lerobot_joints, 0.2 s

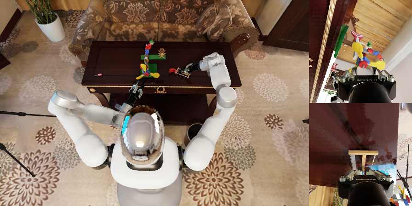R joints 22 57 -72 30 -115 7 73, 712 -205 17, 23 74 -63, -92 37 10, 8. L joints -24 -46 107 -115 155 -16 75, 541 63 107, 88 -42 23, -2 45 89, 42. Camera -162 -37 1054, 49 1 -87, 3 -100 1
{"right_j1.pos": 21.6, "right_j2.pos": 56.8, "right_j3.pos": -71.9, "right_j4.pos": 29.9, "right_j5.pos": -115.4, "right_j6.pos": 6.9, "right_j7.pos": 73.5, "right_grip.pos": 7, "left_j1.pos": -24.0, "left_j2.pos": -46.3, "left_j3.pos": 107.0, "left_j4.pos": -114.5, "left_j5.pos": 154.9, "left_j6.pos": -16.3, "left_j7.pos": 75.4, "left_grip.pos": 40}

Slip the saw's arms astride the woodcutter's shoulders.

{"right_j1.pos": 23.7, "right_j2.pos": 55.9, "right_j3.pos": -71.9, "right_j4.pos": 31.5, "right_j5.pos": -115.7, "right_j6.pos": 8.7, "right_j7.pos": 73.9, "right_grip.pos": 0, "left_j1.pos": -24.0, "left_j2.pos": -46.3, "left_j3.pos": 107.0, "left_j4.pos": -114.5, "left_j5.pos": 154.9, "left_j6.pos": -16.3, "left_j7.pos": 75.4, "left_grip.pos": 43}
